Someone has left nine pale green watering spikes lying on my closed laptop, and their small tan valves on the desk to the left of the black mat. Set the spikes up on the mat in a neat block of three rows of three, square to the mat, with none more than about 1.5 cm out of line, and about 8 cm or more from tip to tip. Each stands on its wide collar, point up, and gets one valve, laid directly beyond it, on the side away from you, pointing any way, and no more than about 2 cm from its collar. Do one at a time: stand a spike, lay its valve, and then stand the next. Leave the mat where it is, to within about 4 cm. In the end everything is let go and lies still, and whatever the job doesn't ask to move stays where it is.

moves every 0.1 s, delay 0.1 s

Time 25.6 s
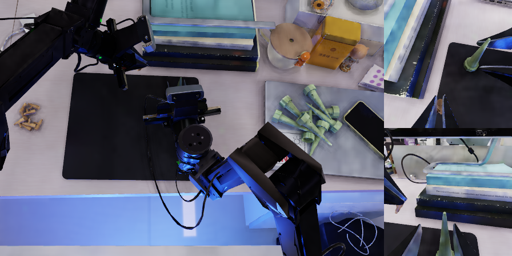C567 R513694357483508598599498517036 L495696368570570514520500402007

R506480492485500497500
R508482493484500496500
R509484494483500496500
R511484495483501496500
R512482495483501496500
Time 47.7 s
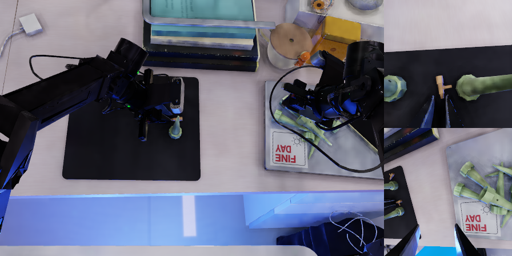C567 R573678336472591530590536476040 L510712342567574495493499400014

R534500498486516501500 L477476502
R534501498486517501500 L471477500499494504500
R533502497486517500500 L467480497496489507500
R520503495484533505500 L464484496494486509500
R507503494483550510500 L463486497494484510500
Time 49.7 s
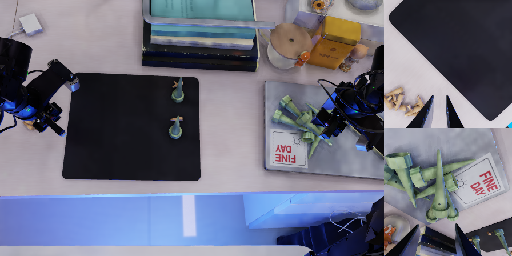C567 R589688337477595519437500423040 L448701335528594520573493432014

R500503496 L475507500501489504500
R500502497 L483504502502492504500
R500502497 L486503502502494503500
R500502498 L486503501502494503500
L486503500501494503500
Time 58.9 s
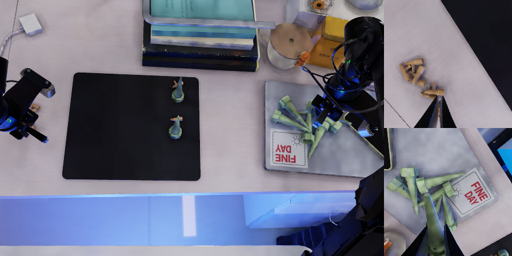C567 R588683336502600496437498423016 L435706333517596524583500443003

L502497501
L501497501
L501498501
hold
hold
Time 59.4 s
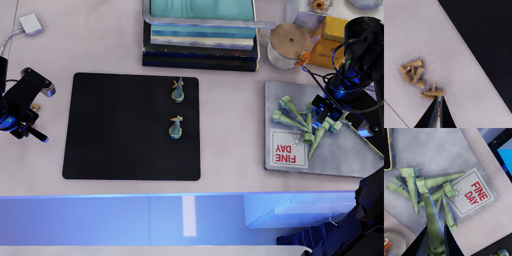C567 R588683336502600496437498423016 L435706333518595525582499443003

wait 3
R500500500500476500490 L500490500
R500500500499452501490 L500481499
R500499501499438501490 L499472499
R500499501499435502490 L499470498
R500499501500434502490 L504482496499504499498
R500499501499433502490 L509496495498508497498
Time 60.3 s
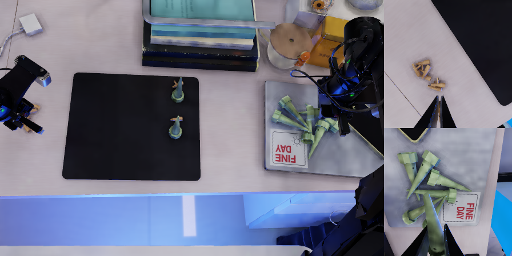C567 R589684335502600496507496400016 L435695334518595526582500443003

R500499501499433502490 L514503494498511496498
R500499501500433502490 L518502495499512496498
R490498499505451504490 L521502495499512496498
R480497497509468507490 L522503495499512496498
R469494497512478510490 L523503495499512495498
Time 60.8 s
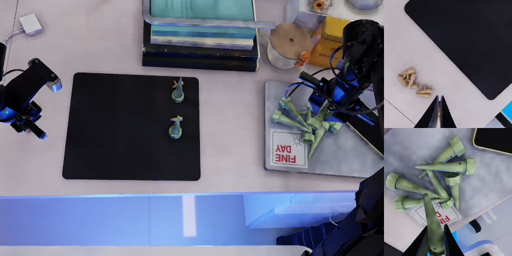C567 R588684334501600497583498444016 L443694332528594521571494430003

R464495497514481510490 L523503495499512495498
R462496496514482510490 L523503495500511495498
R463495497515482509490 L523503495500511495498
R463495497516482509490 L524502495501511495498
R463496497516482509490 L524503495501511495498
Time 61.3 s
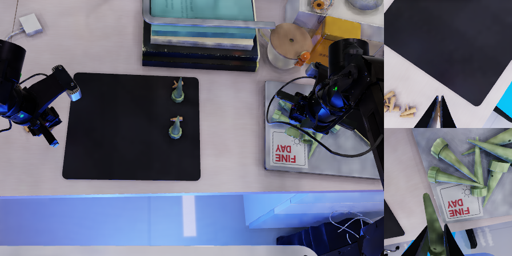C567 R573684329486598513594518471016 L453695330538591515557489418003

R462496498517483508490 L524503496501511495498
R462496498517483507490 L523504495501511494498
R462496498518483507490 L523503495501511494498
R462497497518484507490 L524502495502511494498
R462497497519484506490 L524503495502511494498
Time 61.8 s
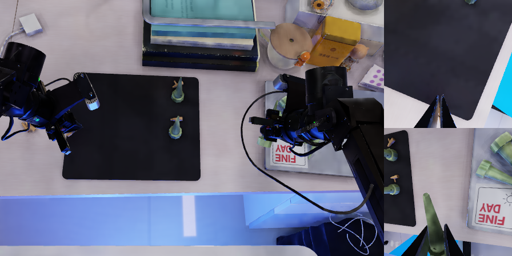C567 R557685324471591529596530501016 L463695327548587509541487410003

R462497497519484506490 L524502496502511494498
R462497498520485506490 L524503495502511494498
R462497498520485506490 L524502495502511493498
R462497498521486505490 L524501496503511493498
R462497498521486504490 L524502496503510493498
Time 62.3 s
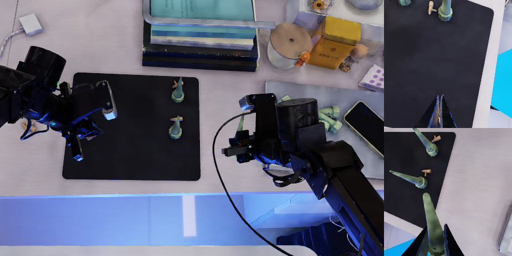C567 R541687320457580543590531531016 L474696325556583503524487404003

R463498498522488503490 L525501496503510493498
R464498498523488503490 L525502495503510492498
R464498498523489503490 L524502495503510492498
R464496499524490503490 L524501495503510492498
R465499499524490503490 L524502494503510493498
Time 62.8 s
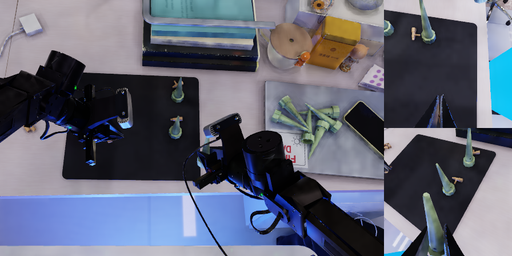C567 R525692315446564555581520556016 L485696323565576498508491401003

R467503498524491503490 L525501495504510492498
R473507499523492503490 L523500496504510492498
R478507501522493503490 L521500496504510492498
R484508504516496504490 L518500496504509492498
R488508504510498504490 L516500497504509491498
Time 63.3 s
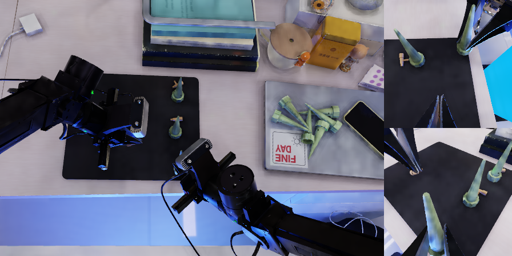C567 R514702313439549563572501569016 L494697321572569492492496400003

R492505503506499504490 L510500498503506494498
R494502502505499504490 L505501498501503497498
R495496502504499504524 L502500498
R495493502503498503524 L502501498
R496493501502498502517 L502501498
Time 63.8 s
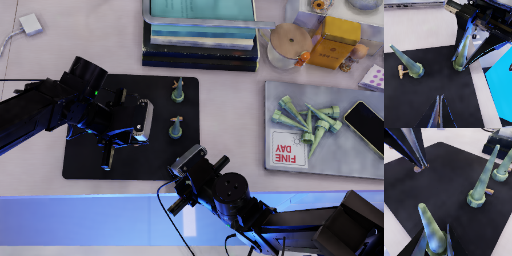C567 R513706313438545565572499569030 L497697321575566490487501401003

R496493501502499502500 L502501498
R496494501502498502500 L501501499
R496494501502498502500
R496494500502499502500
R500489498
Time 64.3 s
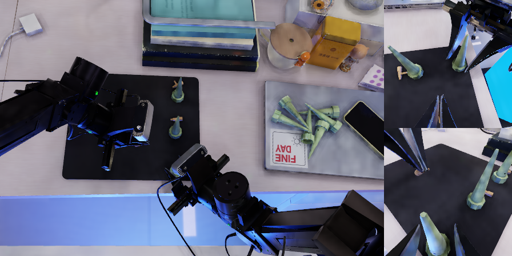C567 R512706313437543565572499570039 L497697321575565489486500401003

R503483496
R507482494498500498500
R509486492494500495500
R510487493492500492500
R511488493489500490500
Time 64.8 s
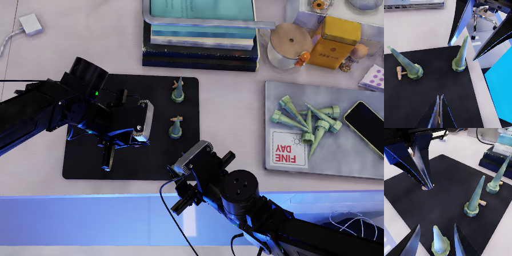C567 R514695312437543565572499570039 L497697321575565489486500401003

R512487493488500488500
R512489493488500488500
R511494493490499490500
R510496494492499492500
R508494495494499494500
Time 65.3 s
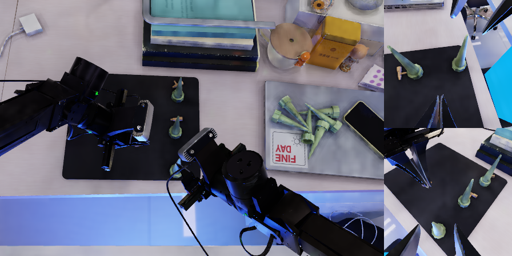C567 R518687310445560558572499570039 L497697321575565489486500401003

R506493497495500495500
R505494497495500496500
R505496498496500496500
R505496498496499496500
R504495498496499497500
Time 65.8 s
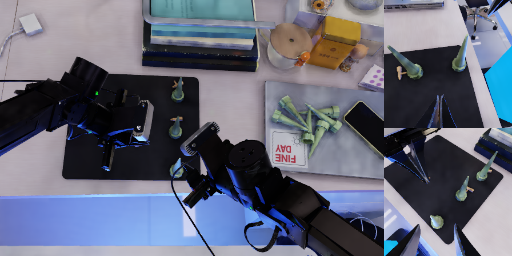C567 R520683310449567554572499570039 L497697321575565489486500401003

R504496497496500497500
R503499497497500498500
R501501498
hold
hold
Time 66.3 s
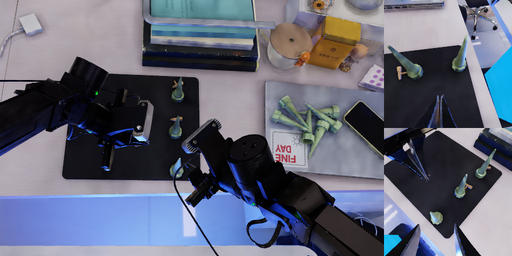C567 R521682309451570552572499570039 L497697321575565489486500401003

hold
R507501502501496495500 L508505498500499500499
R513501504503492491500 L516510497500497500499
R518502505504490489500 L524516495500495500499
R519503504505489489500 L526518497500494501499
R519503504505488489500 L528518498501493501499
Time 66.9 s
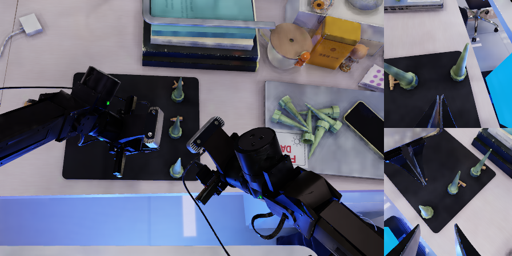C567 R526682311454573550565489575039 L504701319576564490488500401003

R520502504504487488500 L527518499501493501499
R520502504504487488500 L523515501501495501499
R519503504504487489500 L519512503501496501499
R519503504503487489496 L514507504501497501499
R519503504503487489500 L510504504
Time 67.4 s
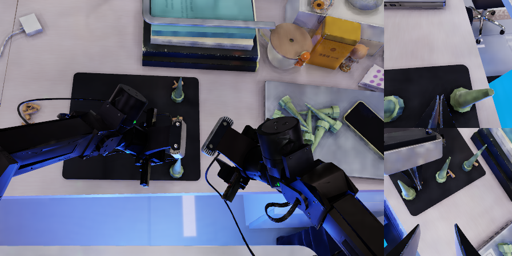C567 R536683315459578548548474584039 L515708317576564494492500400003

R519503504503487489500 L505504503501498501514
R519503503503486489500 L501504502501498501511
R519502504503486490500 L500503502501498501507
R519503504503486490500 L500501503
R519503503502486490500 L496496503
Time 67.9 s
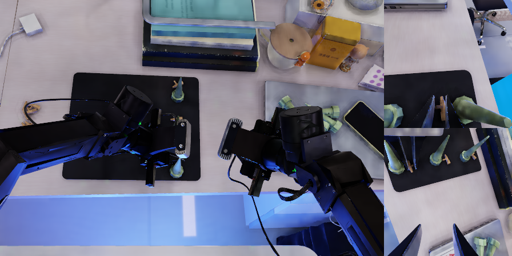C567 R546683318464582545526462589036 L517709317577564495493500400013

R519503503502486490500 L491492502
R518503503502486490500 L483484502
R518503503502486490500 L478479502500499502500
R519503503501485491495 L473480502496495507500
R519503503501485491495 L470483502493491512500
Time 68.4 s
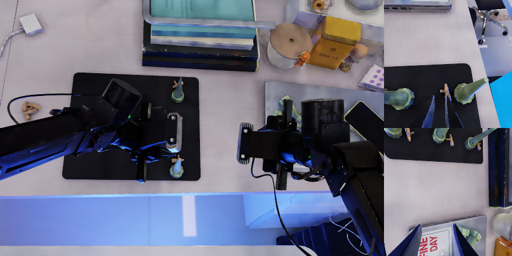C567 R556684321470585542502456590035 L511703319575566497496500400013

R518503503501485491500 L467486504492487516500
R517503503501485491500 L464489504492485517500
R518504503501485491500 L463491504492484517500
R518504503500486492500 L463490504493483516500
R518503503500486492500 L463491504494483516500
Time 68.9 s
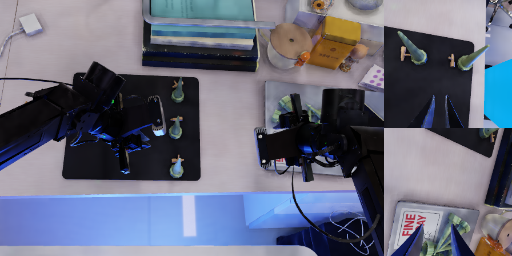C567 R566685324475589539476455586031 L496696321559581502517490402013

R518503502500485492500 L462493505494483516500
R518504502500485492500 L461496505494482516500
R518505502500485492500 L460498505495482515500
R518505503499485492495 L461501505497481515500
R519504503499485491495 L461503505498481515500
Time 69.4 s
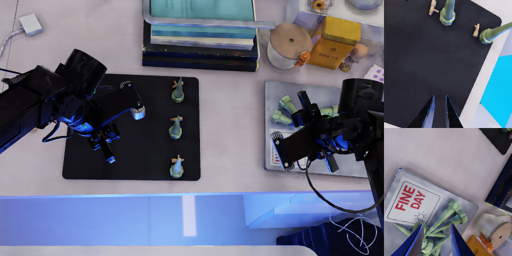C567 R575686327479591535453459578030 L480693323538592507545489411013

R520505502499486491500 L461504505499481515500
R520505502499486491500 L461506505499481515500
R520506502498485491500 L461508505500481515505
R520506502498485491500 L461510505500480514505
R520507502498485492500 L461511505501480514500
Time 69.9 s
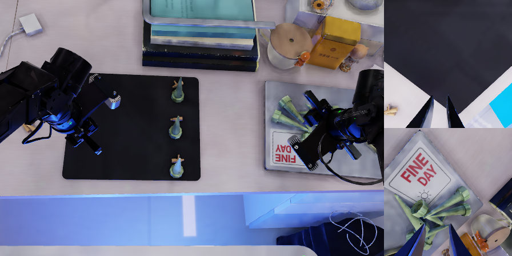C567 R584688331485594532432467565027 L463696326514598513569500428016

R520507502498486492500 L462511505502480514500
R512505499498491495500 L475507503502487510500
R510506498498491495500 L478507504503489509500
R510506499498491495500 L478508504503488509500
R512507500498492495500 L476509504503488510500
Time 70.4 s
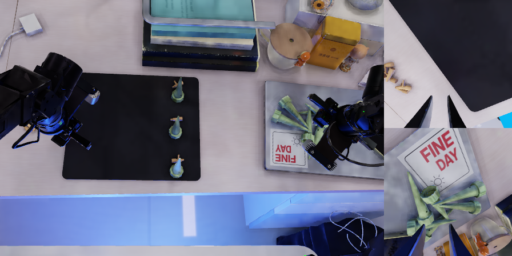C567 R591690333488595529419474552027 L451700327496599517583513445017

R508504499499495497500 L483505503503492507500
R506504499499495497495 L485504503503493506500
R505505499498495497495 L486504503503493506500
R505505499498495497500 L485503503502493506500
R504504498498496498500 L486503502502494506500
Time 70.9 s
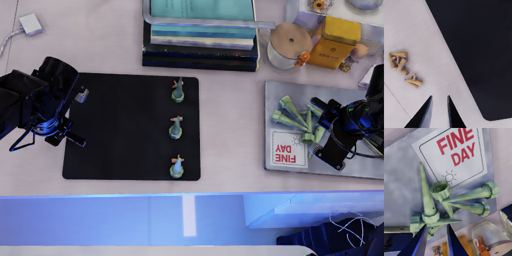C567 R595692334491596527413479545022 L445703328486597519587521456017

R504504498498497498500 L487503502502494506500
R504504498499497498500 L488503502502494505500
R504504498499497498500 L487503501502495505500
R503504497498497498500 L489502501502496505500
R502504496 L492501501506474499500
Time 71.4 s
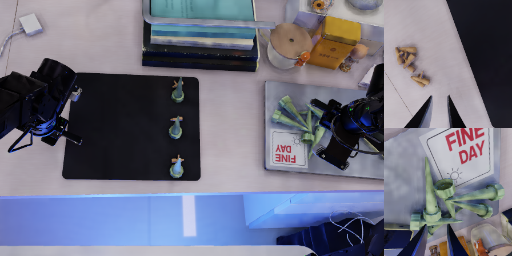C567 R596693334492596527410481540022 L442705329481596519589525463017

R501502496 L494500501511453493500
R501501496 L494499500514440490500
R501501496 L494499500514437489500
R501502496 L494499500514436489500
R500501497 L494499500515436489500
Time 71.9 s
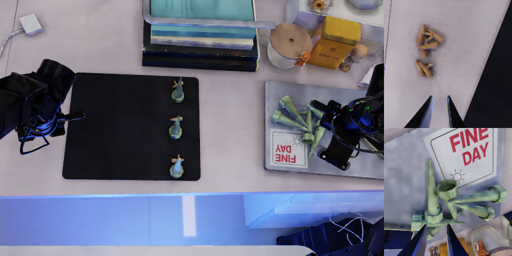C567 R596694334493596526410483539022 L442705329480596520592511537017

L494498500510458494500
L494498500505481499500
L494498500502494502500
L494498500501498503500
L494498500501499503500
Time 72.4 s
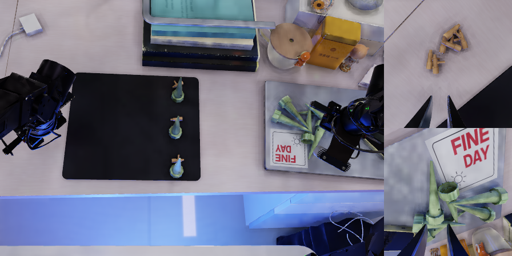C567 R596694333493597525410483539022 L442705330480596520567499574017

L494498500501499503500
L495498500
L497499500
hold
hold
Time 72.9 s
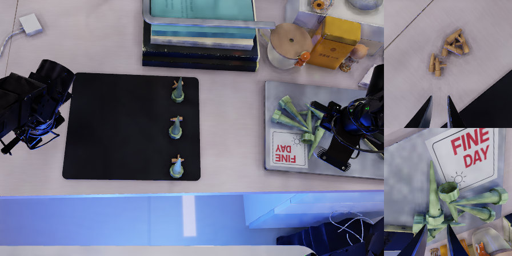C567 R596694333493597525410483539022 L440705330478595521566499575017

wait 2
R501505502505501502500 L497503501497496495506
R501509503510501504500 L494506503494492490506
R500512506514501505500 L494509505492489486500
R499511509515500505500 L496511504490489485500
R499512509514500504500 L498511503490490485500
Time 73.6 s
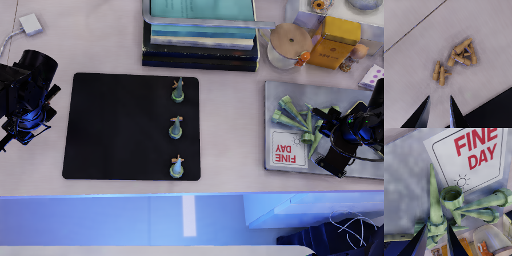C567 R597698333489593534411475539022 L437707331486598512557498582023

R499512508514500504500 L500512501490490486500
R499510507510500503500 L502513500493494490500
R499508506506500502500 L503513500496497494500
R499507505503499501500 L504511500498499496500
R498507503 L504510501
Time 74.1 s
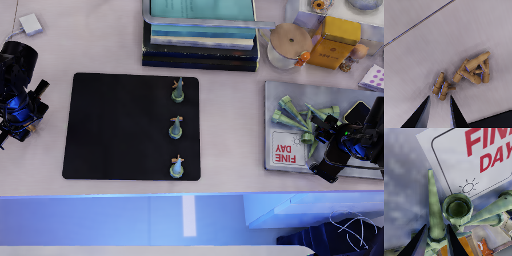C567 R597704334486588546413467536022 L435712332499600501547500588023

R498504502 L504506500
R498502502 L503504500
R498501501501500501486 L503502500500500498478
R498500501501500501486 L503502500500500498478
R498500501501500501492 L504502500500500498491
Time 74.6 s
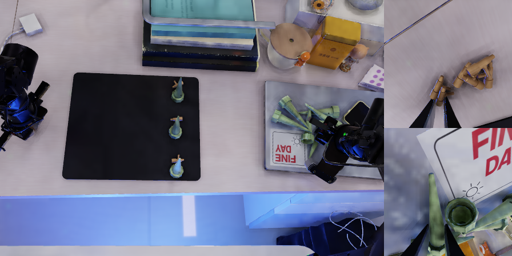C567 R598706335486587546413467536017 L435713332499600501546500589009

R498500501501500501492 L504502501500500498493
R498500501501500501492 L503501501500500498493
L503501501500500499493
L503501500
L502501500
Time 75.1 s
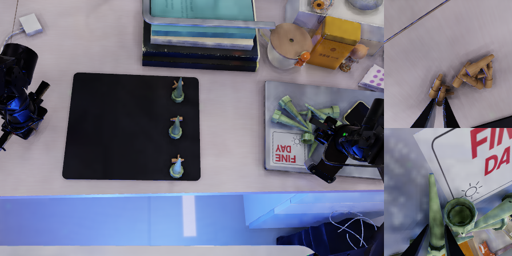C567 R597706335486587547413467536017 L435713332500600501546499589008

R499495500 L501499500
R499490500 L501497500
R500483500496499499490 L501494499
R501480501493499498490 L499491499500500502493
R501481498487498496490 L499489498502500506493
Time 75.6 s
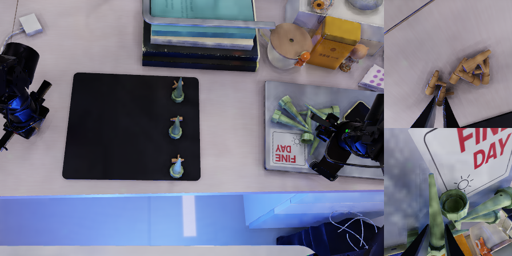C567 R597701336486588545413467536017 L437713333502600501546499589008

R501484495483498495490 L499487498505500510493
R501484493480497494490 L499487498506500512493
R501482492480497494490 L499488498506499513493
R501489492486498496490 L498491500504499509493
R501491491488498497490 L499492500504499508493
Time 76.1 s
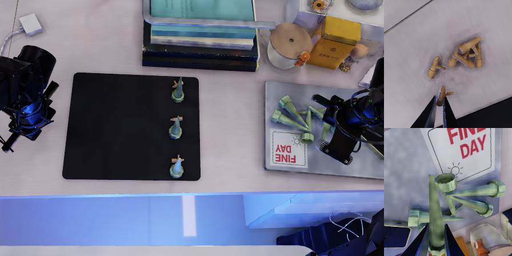C567 R597692336491597523409482539017 L439709332490599507548499588008

R502489493488498496490 L499492499504498508493
R502487495488498496490 L500491498504499509493
R502492495491499497490 L498493498503499507493
R502494494492499498490 L497493498502499506493
R501493495492499498490 L497493498502499506493
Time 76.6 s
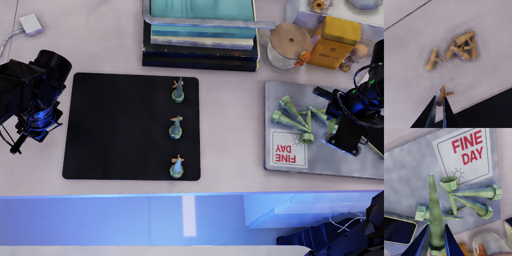C567 R597688335494599508408491538017 L441708331482598511547499588008

R501492496492499497490 L498492499503499507493
R501492495492499497490 L498492499503499507493
R502492495491499497490 L498492499503499507493
R502495495493499498490 L497492500503499506493
R502498495496500499490 L495493501502499504493
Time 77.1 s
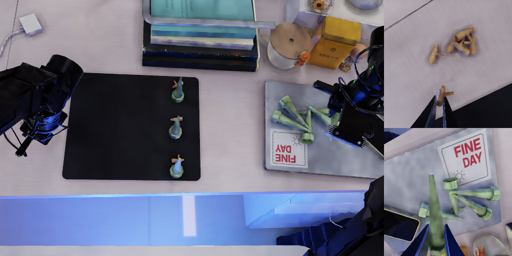C567 R597684335497600499407497537017 L443707330476596513547500588008

R502499496 L494494501502499503493
R502499498 L494494501501500503493
R503499498 L494494501501500503493
R503499498 L494495501501500503493
R502500498 L496496501
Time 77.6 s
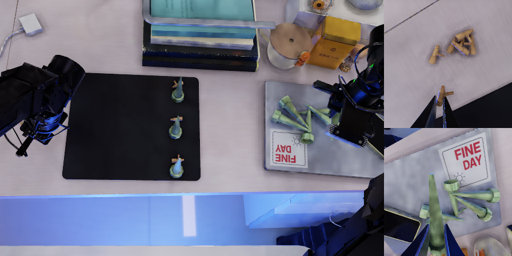C567 R597684335497600497407498537017 L442706330475596514547500588008

L498497501
hold
hold
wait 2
R500500500499523499490 L501500502499505499493
R500500500498547498490 L502499504497511497493
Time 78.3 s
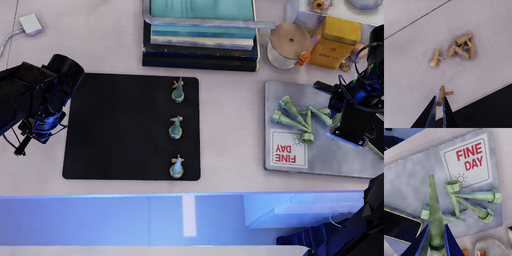C567 R597684334497600496409499541017 L441705330473595514547500588008

R500500500498561498490 L504499506496515495493
R500500500499565497490 L506499507496516494493
R489498501504549498490 L507499508496517494493
R479496503508533497490 L509499509496517494493
R469493506512523498490 L509500510496517494493
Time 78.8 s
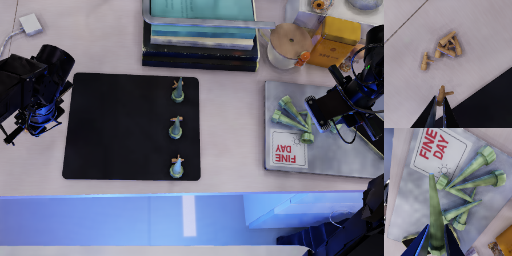C567 R596684334499600497466502594017 L442703334482597514565501576008

R467493508513522498490 L508500509496517495493
R465493508514522498490 L508500509497517495493
R465493508514521499490 L509500510497517494493
R466493509514521500490 L509500510497517494493
R466494509514521501490 L509500510497517494494
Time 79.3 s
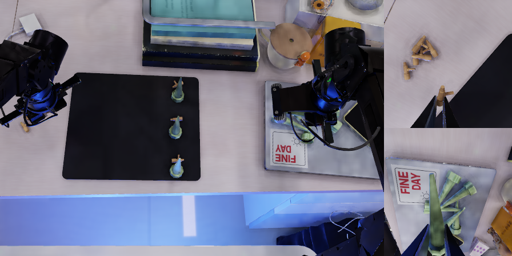C567 R579681335505599515497485599017 L444702339492599514582498558008

R465494508515521502490 L509500510498517494494
R465493508515521503490 L509500510498517494494
R465493509515521503490 L509500510499517494494
R465494509516521504490 L509500510499517494494
R466494508516520505490 L510500510499517494494
